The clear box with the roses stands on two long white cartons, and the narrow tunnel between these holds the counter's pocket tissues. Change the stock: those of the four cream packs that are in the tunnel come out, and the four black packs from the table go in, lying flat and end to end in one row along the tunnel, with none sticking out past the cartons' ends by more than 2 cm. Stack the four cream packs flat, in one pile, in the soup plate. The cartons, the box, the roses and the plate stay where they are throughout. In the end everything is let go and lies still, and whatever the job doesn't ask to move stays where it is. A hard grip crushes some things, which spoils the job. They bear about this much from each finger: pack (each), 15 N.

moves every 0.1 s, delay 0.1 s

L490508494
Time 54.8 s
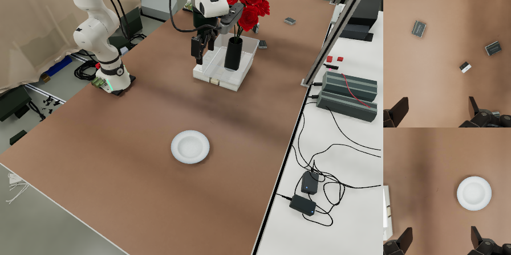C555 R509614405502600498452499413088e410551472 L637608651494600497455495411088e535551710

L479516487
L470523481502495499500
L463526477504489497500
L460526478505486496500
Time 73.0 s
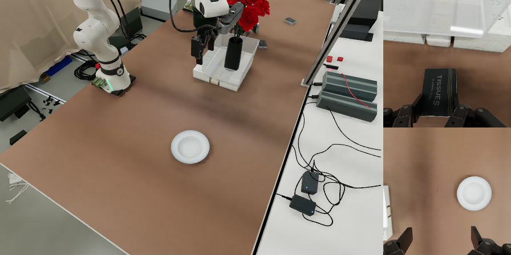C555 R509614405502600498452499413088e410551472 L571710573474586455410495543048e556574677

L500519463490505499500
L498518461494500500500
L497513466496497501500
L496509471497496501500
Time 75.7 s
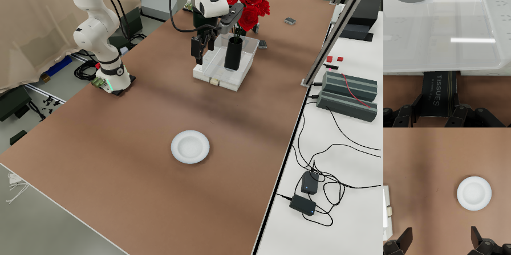C555 R509614405502600498452499413088e410551472 L567715556474582449411500545048e561585669

L496502492
L497502494
L496501495
L495500496
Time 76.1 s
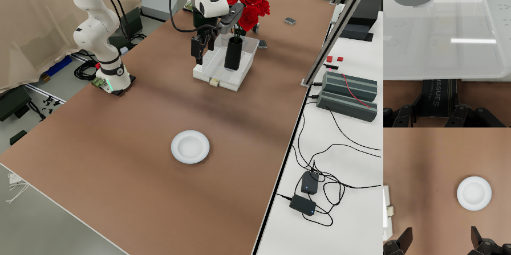C555 R509614405502600498452499413088e410551472 L566715554474582449411499545048e560586667

L496500498
L497500499
hold
hold
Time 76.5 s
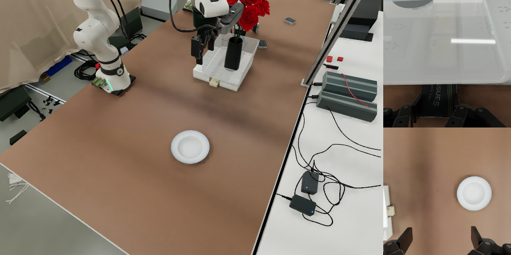C555 R509614405502600498452499413088e410551472 L566715553474582449411500545048e560586667

hold
L499500501500502500519
L499500501500502500519
L499499501500501500518
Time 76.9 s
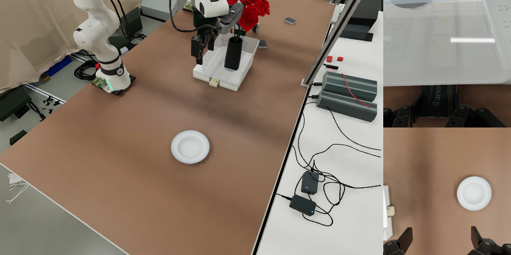C555 R509614405502600498452499413088e410551472 L565716553474582449411500546059e559586667

L499499501500501500509
L500498501
L500498501
L500498501
L500497501
L500497501
L500497501
L500498501
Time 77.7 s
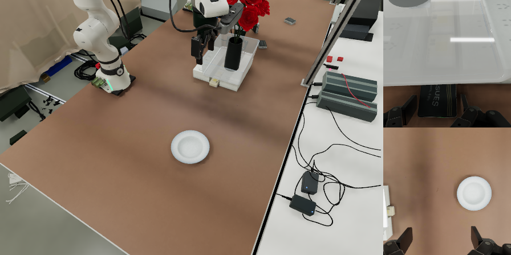C555 R509614405502600498452499413088e410551472 L565716553473582450412500547068e559586666

L500498501
L500498501
L500498501
L500498501
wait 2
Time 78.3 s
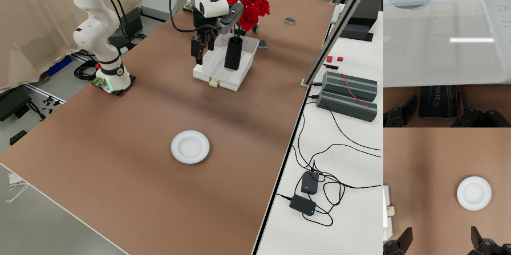C555 R509614405502600498452499413088e410551472 L565715553473582449412500547068e559586667

L499501502
L499501502
L499501502
L499501502
L499501502
L499501502
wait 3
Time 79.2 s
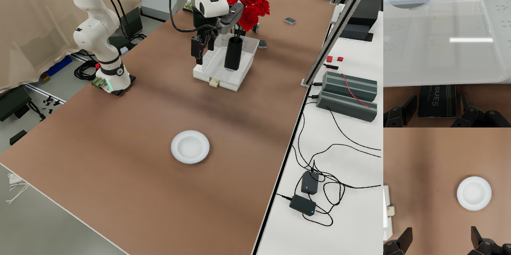C555 R509614405502600498452499413088e410551472 L565715553473582450412500547068e559585667

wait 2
L508488509501501498500
L514476518502502495500
L526466528504505488500
L534459534507508483500
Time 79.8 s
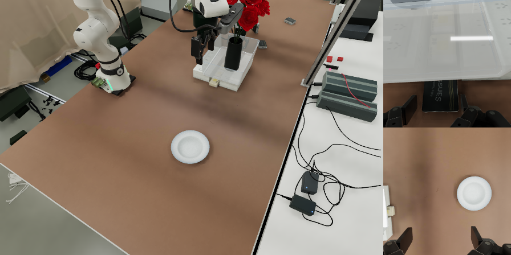C555 R509614405502600498452499413088e410551472 L571710557478585452414506550068e556580669

L537462534509508482500
L535467530510507482500
L529475524509506485500
L529483520509506486500
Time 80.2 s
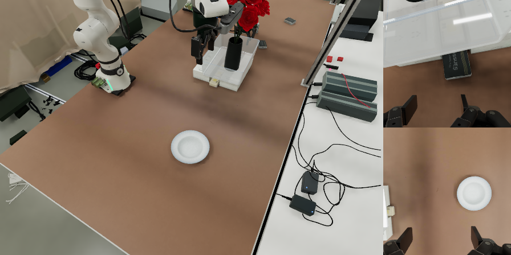C555 R509614405502600498452499413088e410551472 L583701565489591460420516558068e550573673

L532488518509506486500
L532491515508506486500
L535492513509506486520
L536493511509507486520
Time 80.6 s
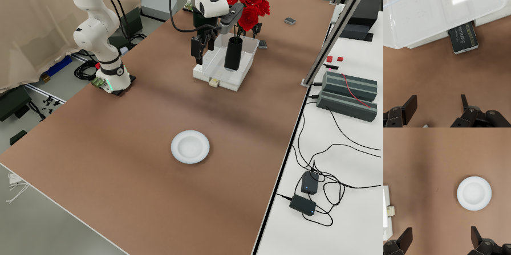C555 R509614405502600498452499413088e410551472 L596697573502595469429523566074e545569674

L534493508509507487518
L535492510509507487509
L535492512510508487500
L532492513509507488500
